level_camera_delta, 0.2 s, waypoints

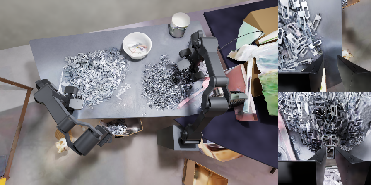R 281 730 364, -1 100 -1, -34 1 94, 11. L -348 756 154, 0 100 -2, -8 -2 -100, 21. Camera 860, 1 95 30, 100 -1 0

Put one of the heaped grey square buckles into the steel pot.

R562497533501500499489 L500500500500500500501
